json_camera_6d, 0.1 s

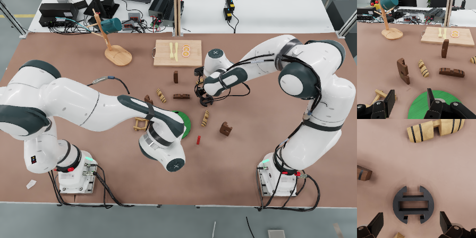R 174 -140 1255, 1 45 90, 93 -34 15, 89. L -82 -5 1033, -20 -48 85, 97 -21 12, 54. Camera 1123, -1 -44 -90
{"right": {"position": [0.174, -0.140, 1.255], "rotation": [-0.372, -0.829, 0.418, 0.928, -0.338, 0.154], "gripper": 0.089}, "left": {"position": [-0.082, -0.005, 1.033], "rotation": [-0.120, -0.853, -0.509, 0.972, -0.206, 0.116], "gripper": 0.054}}

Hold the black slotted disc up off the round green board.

{"right": {"position": [0.175, -0.132, 1.271], "rotation": [-0.374, -0.829, 0.416, 0.927, -0.340, 0.157], "gripper": 0.089}, "left": {"position": [-0.082, -0.005, 1.033], "rotation": [-0.120, -0.852, -0.510, 0.972, -0.206, 0.115], "gripper": 0.055}}
